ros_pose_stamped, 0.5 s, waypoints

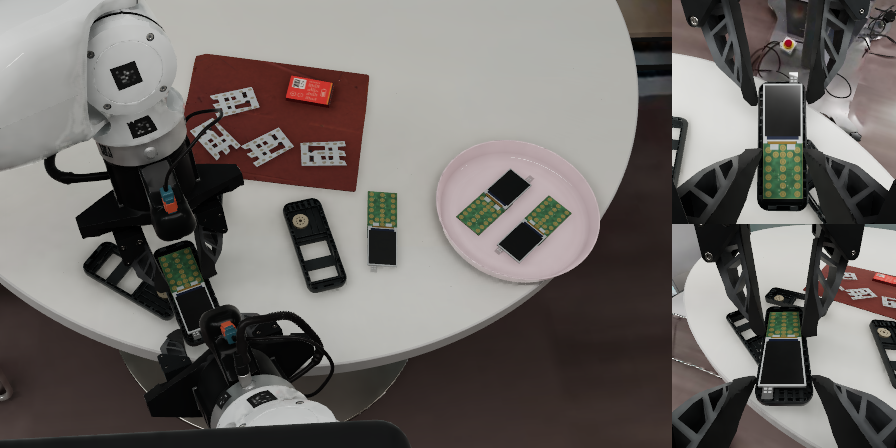R 375 14 50, 77 29 -57, 35 -94 0, 43. L 429 34 63, -29 -16 -94, -33 94 -5, 33. Camera -1 -16 853, 52 -11 -85, -7 -99 8
right_pose: {position: {x: 0.3755, y: 0.0139, z: 0.0498}, orientation: {x: -0.872, y: -0.156, z: -0.457, w: 0.082}}
right_gripper: {position: 0.0426}
left_pose: {position: {x: 0.4288, y: 0.0345, z: 0.0630}, orientation: {x: 0.163, y: -0.972, z: 0.054, w: 0.158}}
left_gripper: {position: 0.0325}

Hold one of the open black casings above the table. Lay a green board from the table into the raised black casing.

right_pose: {position: {x: 0.3754, y: 0.0138, z: 0.0504}, orientation: {x: -0.872, y: -0.156, z: -0.458, w: 0.082}}
right_gripper: {position: 0.0302}
left_pose: {position: {x: 0.4368, y: 0.0339, z: 0.0630}, orientation: {x: 0.163, y: -0.974, z: 0.028, w: 0.155}}
left_gripper: {position: 0.0266}
